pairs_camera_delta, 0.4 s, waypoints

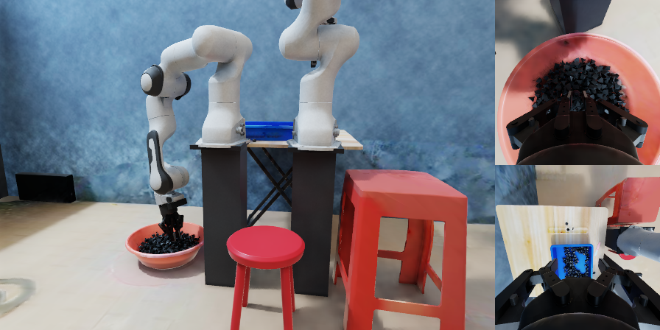R 284 -430 1380, -1 98 18, -16 17 -97, 85. L -320 317 1431, 24 97 4, -56 17 -81, 21. Camera 712, 0 -98 -21

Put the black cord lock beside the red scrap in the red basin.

L: position x=+0 y=-14 z=-2 rotation rx=-0.2 ry=+0.0 rz=-0.2 grip=+22
